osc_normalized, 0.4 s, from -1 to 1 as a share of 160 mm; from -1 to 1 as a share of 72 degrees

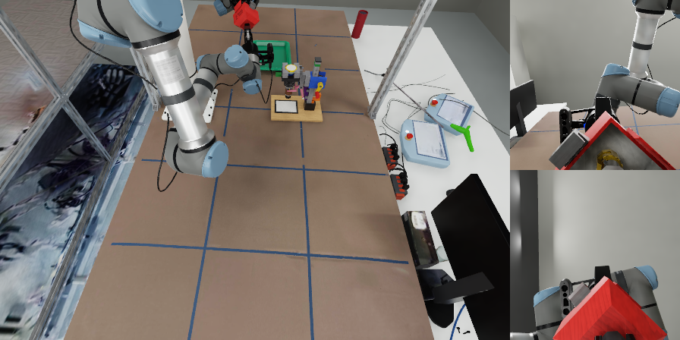R 311 42 418, -14 96 24, 5 25 -97, 23. L 296 124 442, 15 -96 -23, -98 -12 -14, 29. Camera 410 -1103 1005, -3 57 -82, 100 6 1

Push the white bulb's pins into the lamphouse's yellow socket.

[-0.002, 0.000, -0.001, 0.000, 0.000, 0.000, 0.99, 0.000, -0.002, 0.002, 0.000, 0.000, 0.000, 1.00]
